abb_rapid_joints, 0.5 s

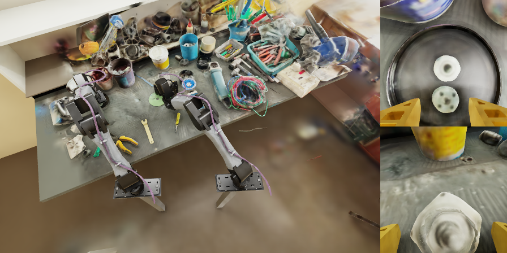R joints 36 152 109 16 26 12, 587 104 29, 91 12 -40, 13 -99 0, 78. L joints 28 129 97 -28 1 0, 481 481 38, 44 22 -87, 46 -89 1, 39. Camera -197 -13 925, 48 -1 -88, -6 -100 -2
T_ROB_R: MoveAbsJ [36.2,152.2,109.4,16.2,26.0,12.2], vmax, fine, tool0;
T_ROB_R: g_MoveTo 78.4;
T_ROB_L: MoveAbsJ [27.8,129.4,96.6,-27.9,0.5,0.0], vmax, fine, tool0;
T_ROB_L: g_MoveTo 38.9;

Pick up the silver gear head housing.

T_ROB_R: MoveAbsJ [35.8,152.6,109.5,14.9,24.7,12.4], vmax, fine, tool0;
T_ROB_L: MoveAbsJ [27.8,128.0,100.1,-34.0,0.7,0.0], vmax, fine, tool0;
T_ROB_L: g_MoveTo 37.7;
